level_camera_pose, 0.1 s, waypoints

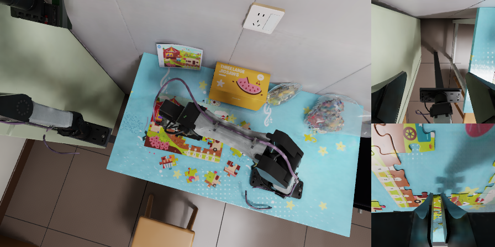R 52 788 107, 2 100 0, 26 0 97, 10. L -385 529 405, 14 88 46, 97 -2 -25, 87. Camera 832, 0 98 18, 100 0 0
R513697277502600500526500597010 L404632351514588546597498475087

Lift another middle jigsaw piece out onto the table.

R514695274495600504528497596006
